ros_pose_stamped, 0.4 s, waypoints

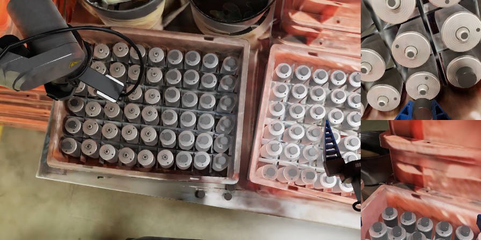R 339 -318 229, 93 25 -27, 27 -96 2, 101. L 408 226 120, 2 7 -100, -94 34 0, 15. Camera 180 -12 1020, 17 1 -98, 7 -100 0
right_pose: {position: {x: 0.3392, y: -0.3176, z: 0.2287}, orientation: {x: -0.789, y: -0.113, z: -0.599, w: 0.073}}
right_gripper: {position: 0.1010}
left_pose: {position: {x: 0.4077, y: 0.2259, z: 0.1198}, orientation: {x: -0.573, y: 0.819, z: 0.021, w: 0.027}}
left_gripper: {position: 0.0148}

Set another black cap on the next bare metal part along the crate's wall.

left_pose: {position: {x: 0.4071, y: 0.2255, z: 0.1141}, orientation: {x: -0.574, y: 0.818, z: 0.020, w: 0.025}}
left_gripper: {position: 0.0000}
